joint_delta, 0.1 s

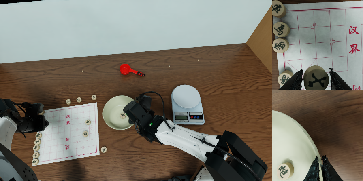R joints 44 90 47 -10 22 48, 321 -39 98, 66 10 -74, -13 -96 -25, 6. L joints 32 96 62 -41 14 32, 313 405 87, 34 -4 -94, -3 -100 4, 26. Camera 23 -15 813, 50 -3 -87, -10 -99 -2

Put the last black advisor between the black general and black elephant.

R500500500500500500494 L538529520522512532498
